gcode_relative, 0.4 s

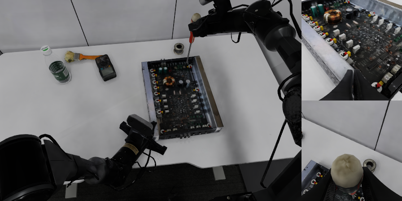R 531 -224 252, 66 45 -61, 54 -84 -3, 28. L 272 -61 62, 72 -53 -45, -60 -80 0, 0. Camera 16 -33 700, 48 -4 -87, -9 -100 0

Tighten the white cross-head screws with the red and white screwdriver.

T1 G91 G1 X3.0 Y-13.3 Z-10.6 A-0.3 B0.1 C7.9 S0.0
T2 G91 G1 X0.0 Y0.0 Z0.0 A0.2 B0.0 C0.0 S0.0
